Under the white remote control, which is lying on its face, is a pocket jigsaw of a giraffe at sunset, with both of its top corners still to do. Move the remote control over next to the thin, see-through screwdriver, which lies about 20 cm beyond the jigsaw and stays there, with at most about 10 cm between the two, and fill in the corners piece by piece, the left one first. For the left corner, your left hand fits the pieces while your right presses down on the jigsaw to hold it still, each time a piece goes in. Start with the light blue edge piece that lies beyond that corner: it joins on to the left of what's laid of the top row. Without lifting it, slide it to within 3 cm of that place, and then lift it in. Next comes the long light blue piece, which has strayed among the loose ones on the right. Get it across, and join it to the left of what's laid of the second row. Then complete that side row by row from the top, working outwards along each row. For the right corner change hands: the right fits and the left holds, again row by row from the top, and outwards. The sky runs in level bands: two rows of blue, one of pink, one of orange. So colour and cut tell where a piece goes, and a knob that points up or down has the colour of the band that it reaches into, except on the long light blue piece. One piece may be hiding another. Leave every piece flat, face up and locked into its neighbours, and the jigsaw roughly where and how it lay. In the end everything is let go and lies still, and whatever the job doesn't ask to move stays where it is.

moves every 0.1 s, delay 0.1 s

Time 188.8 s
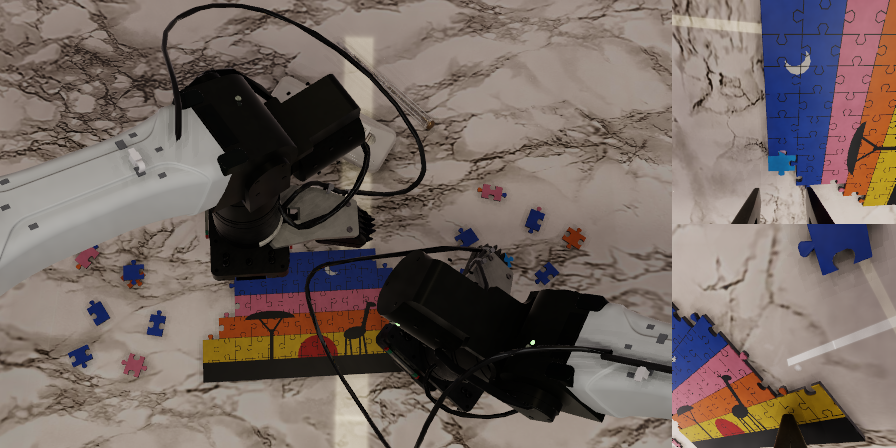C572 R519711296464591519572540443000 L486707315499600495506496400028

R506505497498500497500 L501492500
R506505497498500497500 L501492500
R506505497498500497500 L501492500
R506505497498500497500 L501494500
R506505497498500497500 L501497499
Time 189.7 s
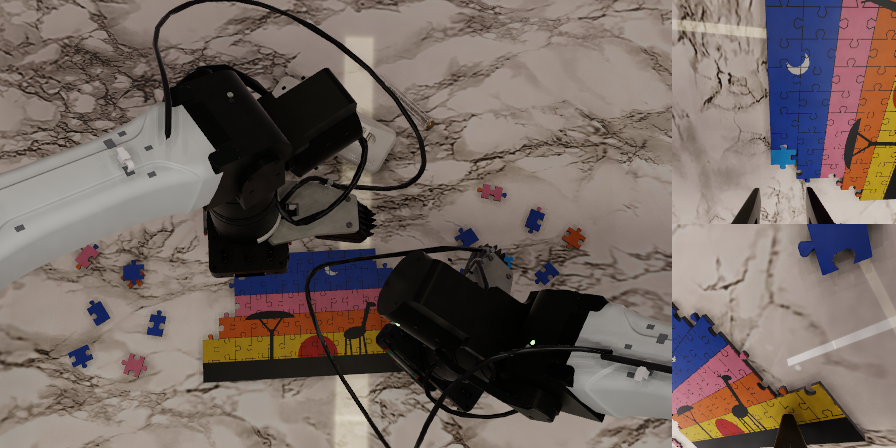C572 R519711296464591519572540443000 L486704315501600496507496400028

R506505497498500497500
R503501499499500499500 L493490499500496501500
R500497500500500501500 L486479497500492501500
R500490500 L473477495501484501500
R500482499 L461479492501478501500
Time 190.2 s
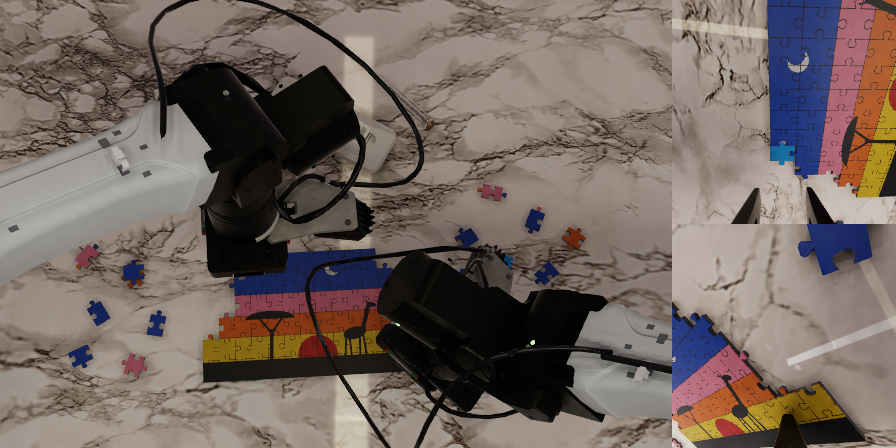C572 R519711296464591519572540443000 L484701315502600497511497401028

R500474500 L453488491500474502500
R500467500 L454495494501473502500
R503456507500504500514 L457501496501472501500
R503446515500507501508 L459502496502472501500
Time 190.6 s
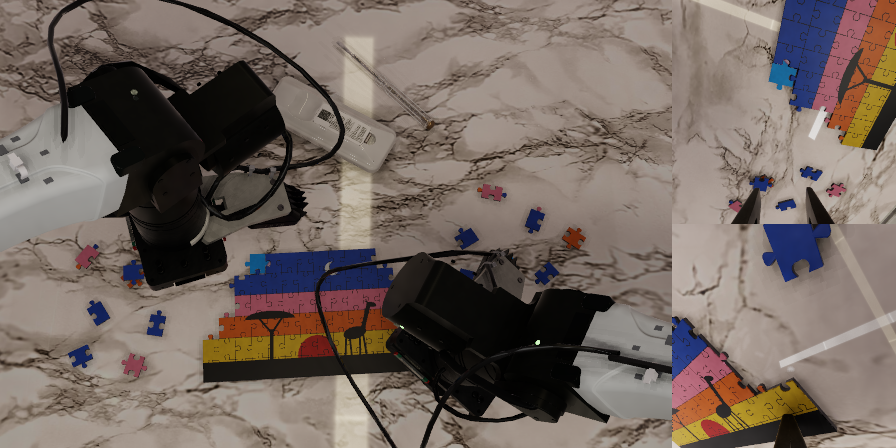C572 R524711293472595515575532441001 L469697311501600496535496407028

R507447527500513502511 L462501495503473500505
R514453535500517502500 L464500495503473500505
R513465531500516502500 L475500498503480500500
R515471532500515501507 L477501498503481501500
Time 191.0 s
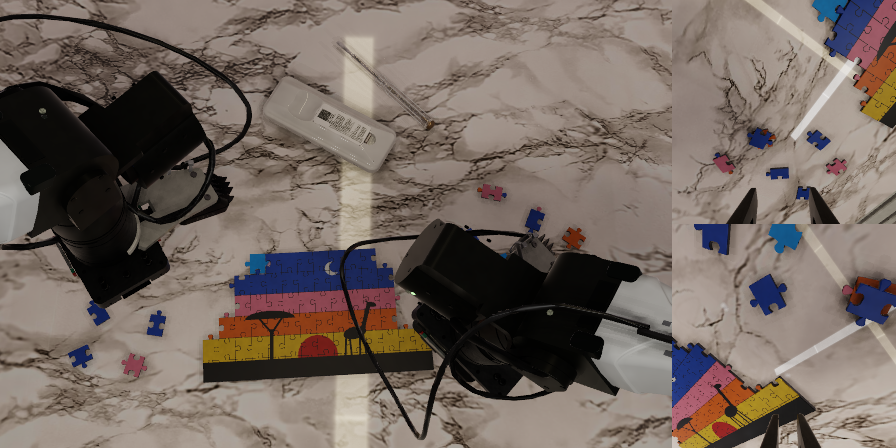C572 R532705299482597514568523430012 L456697308502600496558496418032

R513471535500515502506 L477503497503481502500
R511471538501514503500 L475504494502482503500
R511480540500515503507 L476502497502481503500
R507488534500514502507 L481501500502482502500
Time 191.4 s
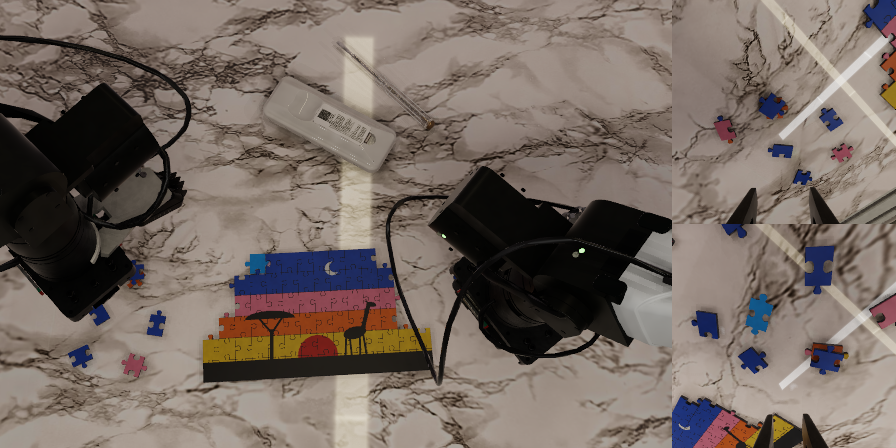C572 R541704305489599512558516420020 L450697305503600497570496429032

R504493531500513502500 L483503501502483503500
R498489528502510504500 L487503502501486503500
R494486528502511505500 L490506503501486503500
R492485527503511505500 L492508505502486503500
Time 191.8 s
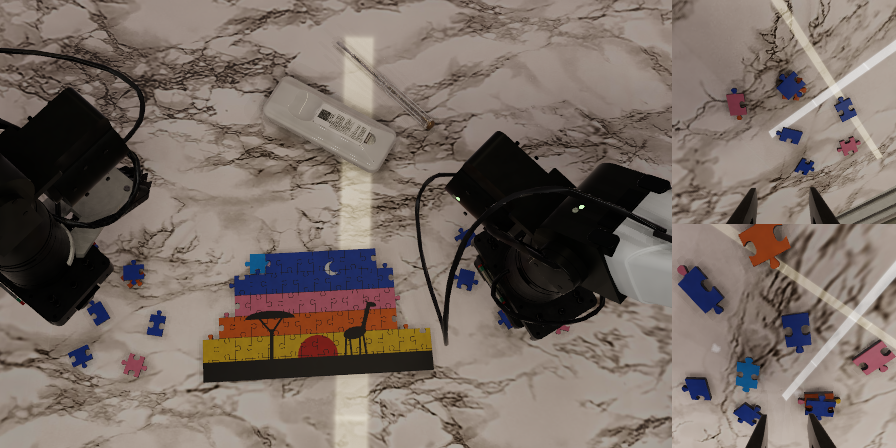C572 R546708309497600507550508414024 L447697304503600497580496440032

R491486527503511505500 L493509505502487503500
R492487524503510505500 L494508505502488503500
R491485524503509505500 L495506507502489503500
R489484523503510505500 L495508506502489503500
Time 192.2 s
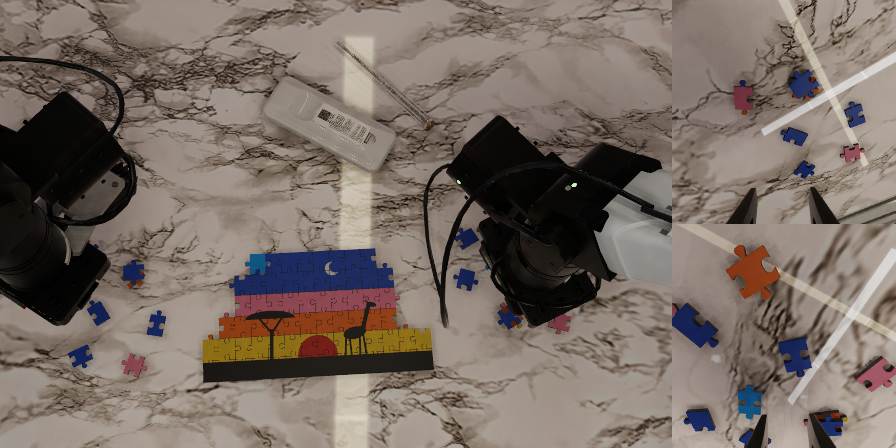C572 R548710311500600504542503409024 L446698304503600497586496449032

R487484521503510505500 L495511505502489503500
R486486519503511504500 L495513504502488504500
R487484518504508505500 L496511505502491504500
R486483518505506506500 L497507506502494504500
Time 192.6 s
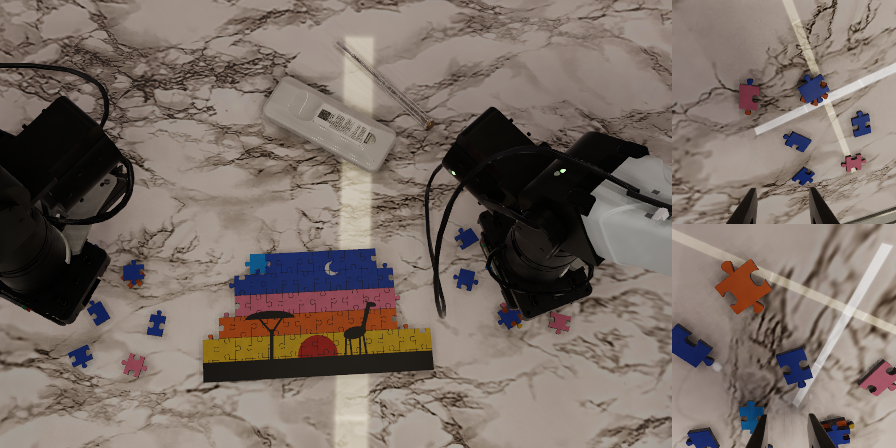C572 R548712312504600501535499406024 L445700304503600497590496457032

R486480518506504507500 L497506506502497504500
R485480519506503507500 L496506505502498504500
R485480519506502507500 L496506505502499504500
R485480519506502507500 L496506504501499504500
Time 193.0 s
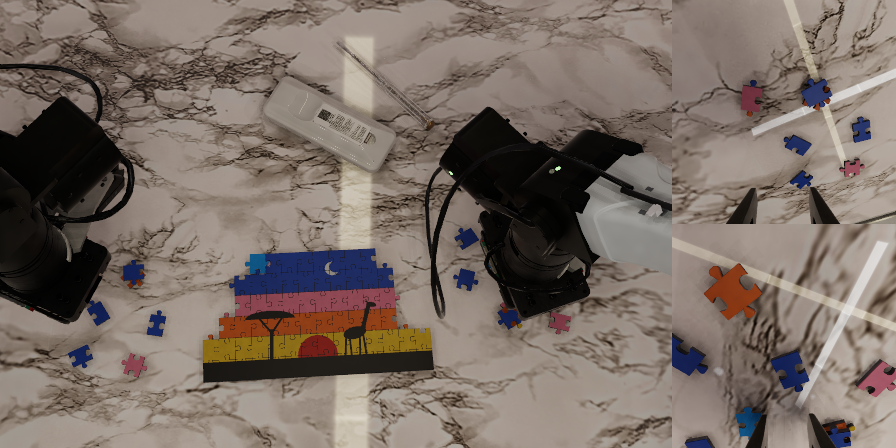C572 R548711312504600501533499406024 L445700305503600498591497459032

R487483517506501507500 L496506503501499504500
R492488511504501505500 L496505501500500503500
R495492505502500504500 L498504501
R495492504502500504500 L499502500
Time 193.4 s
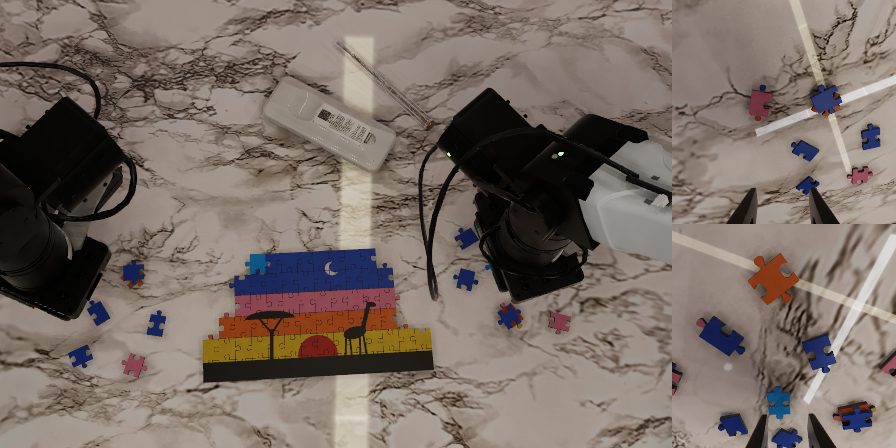C572 R546709315501600504532503405024 L444701306500600500592500460032

R495493503502500503500
R496495502501500503500
R497498501
hold
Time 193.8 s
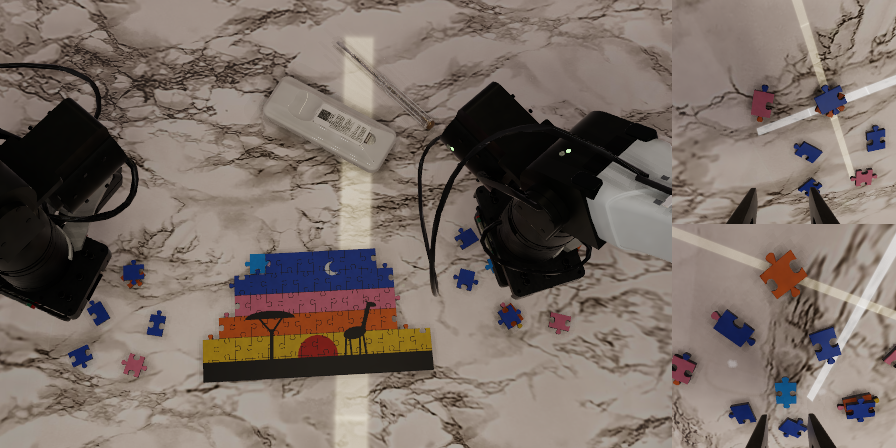C572 R546707316499600505531505405024 L444702306499600499592500460032

hold
hold
hold
R499504501500498500500
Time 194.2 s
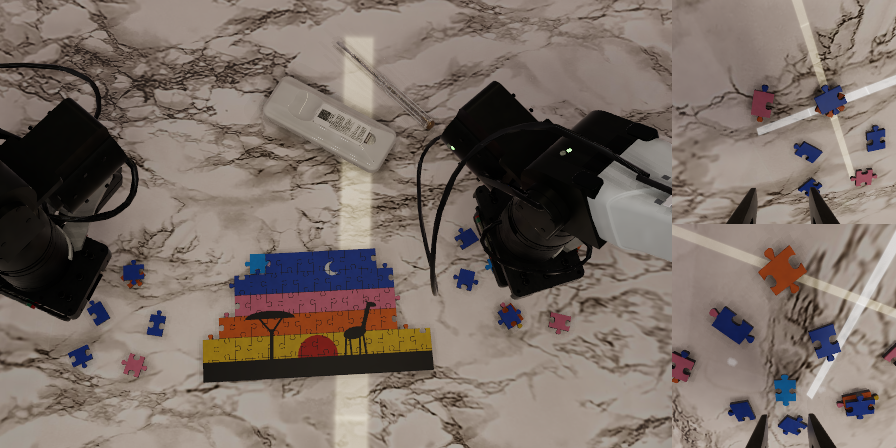C572 R545707316498600505531505405024 L444702306499600499592500460032

R499508502501496500500
R500512501500496499500
R501514500500496499500
R503515498499497498500
R504518496498498497500
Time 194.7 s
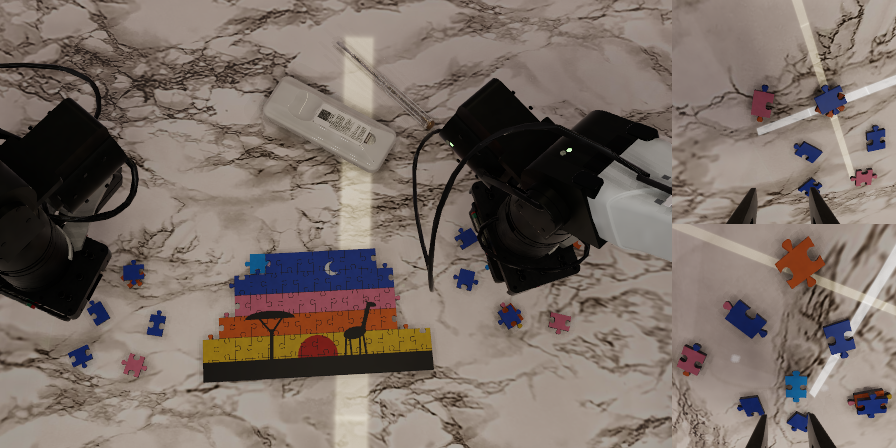C572 R544707318495600508532509406024 L444702306499600499592500460032

R506521494497498497500
R507523493497498496500
R508524492496498496500
R510523490496498495500
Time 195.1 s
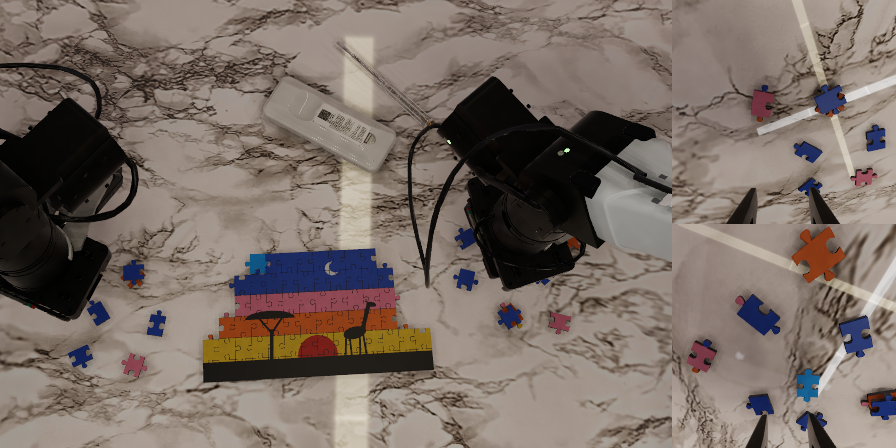C572 R543708319494599509532511406024 L444702306499600499591500460032

R510523490496498495500
R511521489496498495500
R511520489496498495500
R511519489495498495500
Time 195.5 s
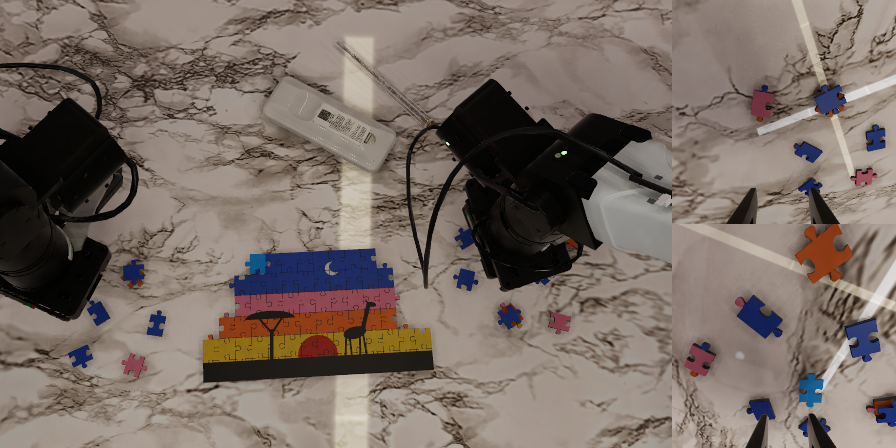C572 R542709319494599509532511406024 L444702306499600499591500459032

R511519489495498495500
R511518489495498495500
R510516490496498495500
R506509494498499497500
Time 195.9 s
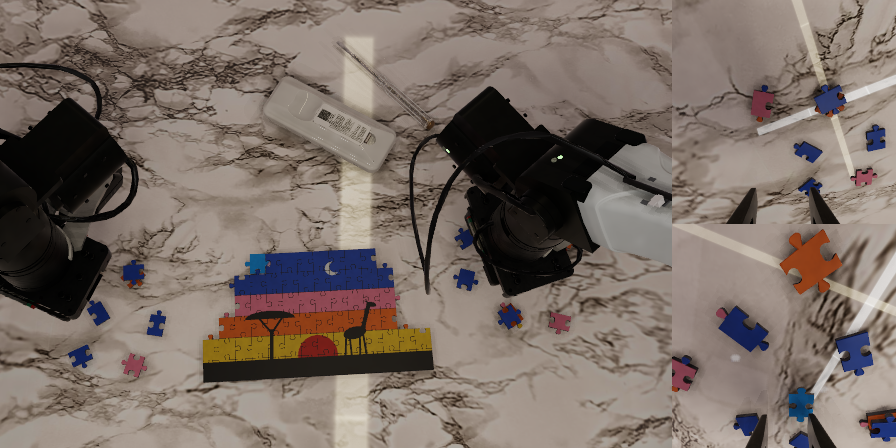C572 R545713317497600506534506406024 L444702306499600499591500459032

R502503498
R502502499
R502502499
R502502499
R502502499
R502502499
R502502499
R502502499
R502502499
R502502499
R501501499500500499495
R500500500500500499495
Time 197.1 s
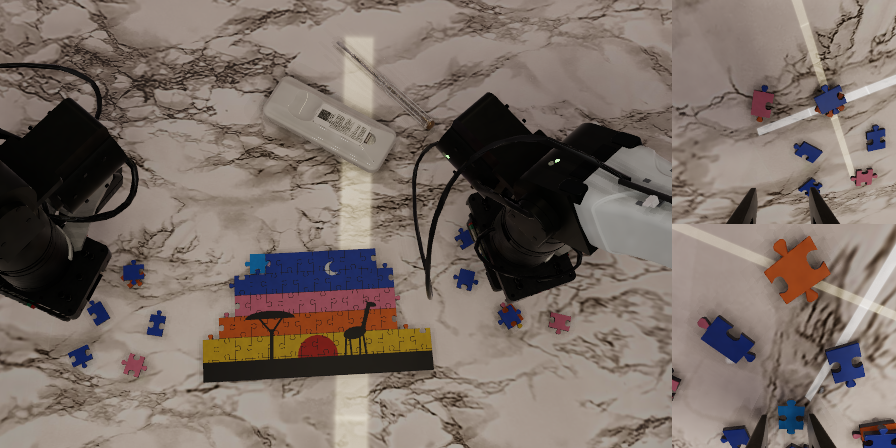C572 R545713317497600505534506406023 L444702306499600499591500459032

R500499500500500499495
R499499501500500499495
R499497501500500499495
R499494502500500499495
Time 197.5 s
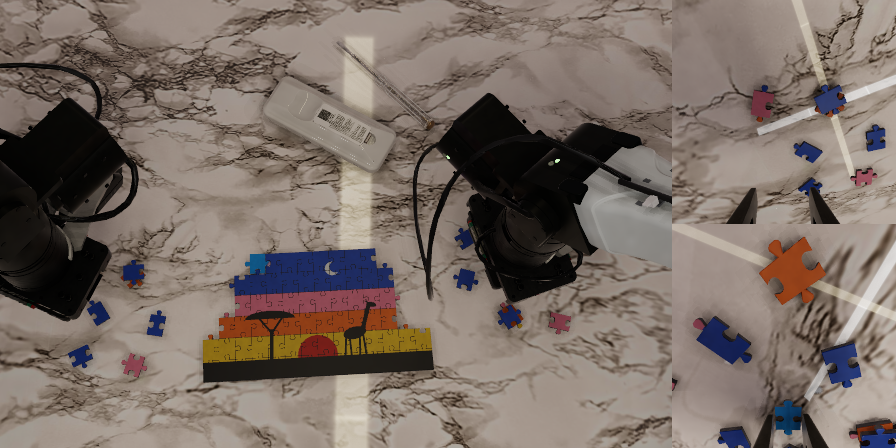C572 R545713316497600505534505406016 L444702306499600499591500459032

R499494502501500500495
R499494502501500500495
R498494503501500500495
R499494502501500500495
